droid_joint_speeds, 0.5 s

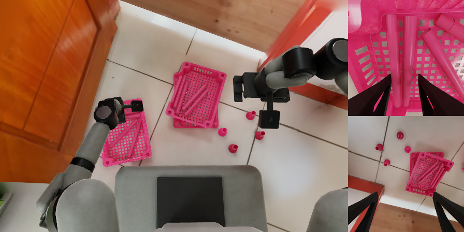R joints -33 67 -29 -126 -21 -51 -90, 361 -173 336, 2 1 -100, 2 100 1, 89. L joints 3 35 -18 -97 -56 25 -74, 406 267 16, -1 0 -100, -99 -16 1, 43. Camera 121 57 942, 30 -2 -95, -1 -100 1

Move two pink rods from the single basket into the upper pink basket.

[0.00, 0.00, 0.00, 0.00, 0.00, 0.00, 0.00, 0.01, 0.00, 0.00, 0.00, 0.00, -0.01, 0.00, -0.02, 1.00]
